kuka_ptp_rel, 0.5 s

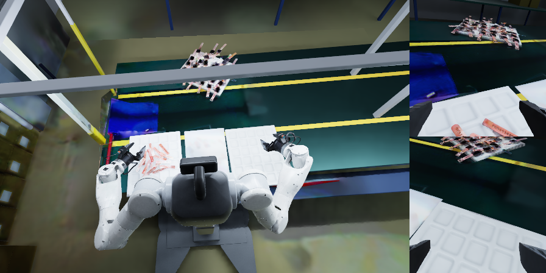R joints -109 -69 137 -114 -6 37 73, 352 -394 229, 74 33 -59, 41 -91 0, 80. L joints 126 -50 -117 -99 -42 11 -40, 377 369 183, 82 -44 -36, -41 -90 17, 80. Camera -184 -21 1330, 46 -1 -89, -5 -100 -2

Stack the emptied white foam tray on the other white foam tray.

L: PTP_REL {A1 2.85, A2 15.97, A3 19.12, A4 12.69, A5 -23.76, A6 -9.86, A7 22.32}
